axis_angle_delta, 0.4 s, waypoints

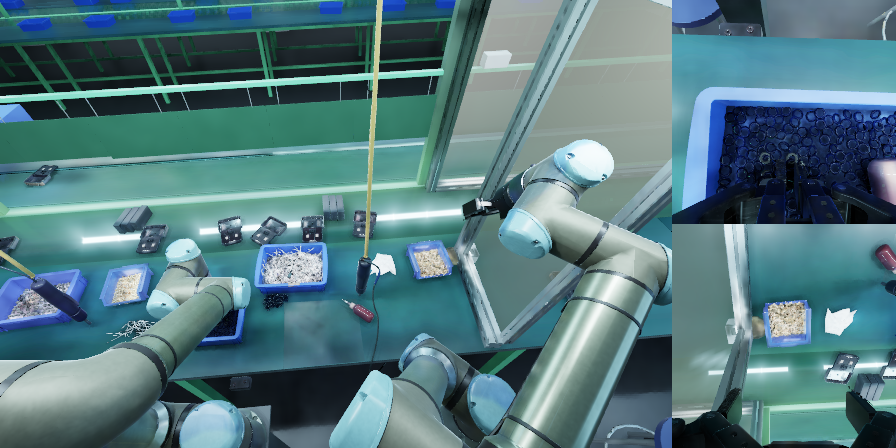R 378 -367 421, 47 3 -88, 2 100 5, 88. L 334 402 67, -14 1 -99, 0 100 1, 10. Camera -117 27 999, 66 -3 -75, -8 -100 -3

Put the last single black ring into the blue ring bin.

right gripper: 8.4
left position: 0.0 0.0 0.0; rotation: 0.09 0.71 0.70 0.5; gripper: 0.2
